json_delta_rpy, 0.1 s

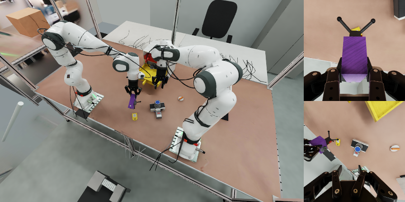R 196 -156 288, -45 -9 -89, 71 -64 -29, 62. L 67 16 228, -28 -5 -96, 23 -97 -2, 37. Camera -466 -403 1069, 53 25 -81, 43 -90 0

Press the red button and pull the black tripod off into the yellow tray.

{"right": {"position": {"x": 4.1, "y": 7.5, "z": 5.5}, "rotation": {"roll": 1.8, "pitch": -0.8, "yaw": 3.6}}, "left": {"position": {"x": 7.5, "y": 1.3, "z": 5.6}, "rotation": {"roll": 0.6, "pitch": -3.5, "yaw": -2.2}, "grip": 0.00}}
